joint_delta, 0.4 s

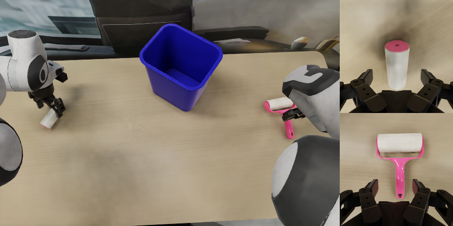R joints 6 16 -38 -134 30 148 -109, 455 -498 97, 12 4 -99, 16 -99 -2, 60. L joints 13 31 2 -109 16 123 -12, 524 414 52, -32 17 -93, -48 -88 1, 85. Camera 174 -38 862, 37 -1 -93, -3 -100 0

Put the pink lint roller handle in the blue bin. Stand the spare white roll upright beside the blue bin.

R458573557522574547443499 L504507503472503551497500
